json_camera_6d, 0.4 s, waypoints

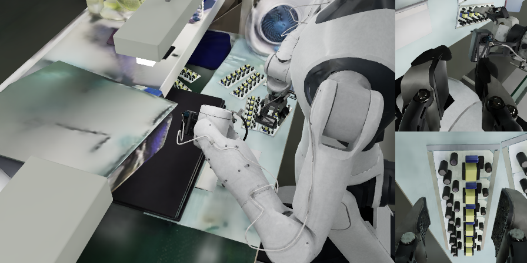R 273 -40 1437, 0 69 72, -84 -39 37, 59. L 96 -16 1172, 24 -4 97, 22 -97 -9, 21. Camera 1044, 0 -70 -72
{"right": {"position": [0.273, -0.040, 1.437], "rotation": [-0.539, 0.609, -0.582, -0.842, -0.391, 0.371], "gripper": 0.059}, "left": {"position": [0.096, -0.016, 1.172], "rotation": [-0.944, -0.238, 0.228, 0.222, -0.971, -0.092], "gripper": 0.021}}

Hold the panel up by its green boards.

{"right": {"position": [0.275, -0.022, 1.455], "rotation": [-0.536, 0.611, -0.583, -0.844, -0.387, 0.370], "gripper": 0.058}, "left": {"position": [0.096, -0.016, 1.172], "rotation": [-0.944, -0.238, 0.228, 0.223, -0.971, -0.091], "gripper": 0.020}}
